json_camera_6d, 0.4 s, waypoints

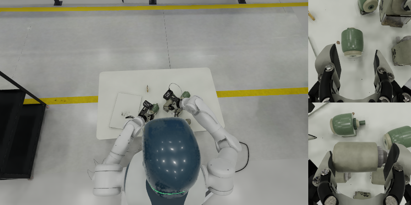R 106 10 1242, -56 0 83, 60 -68 41, 86. L -18 64 1254, 48 -40 78, 81 54 -23, 60. Camera 1298, 2 -41 -91
{"right": {"position": [0.106, 0.010, 1.242], "rotation": [-0.567, -0.729, -0.384, 0.604, -0.685, 0.408], "gripper": 0.086}, "left": {"position": [-0.018, 0.064, 1.254], "rotation": [0.334, -0.741, -0.583, 0.808, 0.543, -0.226], "gripper": 0.060}}

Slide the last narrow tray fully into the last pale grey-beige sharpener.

{"right": {"position": [0.276, 0.030, 1.237], "rotation": [-0.516, -0.776, -0.362, 0.719, -0.622, 0.309], "gripper": 0.045}, "left": {"position": [-0.048, 0.098, 1.233], "rotation": [0.335, -0.741, -0.582, 0.810, 0.542, -0.224], "gripper": 0.059}}
